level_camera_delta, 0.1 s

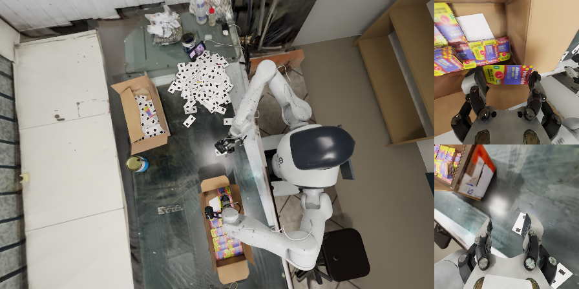R 38 1229 158, -42 69 -59, -63 24 73, 66. L 43 1200 -132, -11 94 32, -15 -33 93, 90. Camera 1388, 0 99 17, 100 0 0

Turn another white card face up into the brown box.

R502528507519514483501 L506547480470495498480
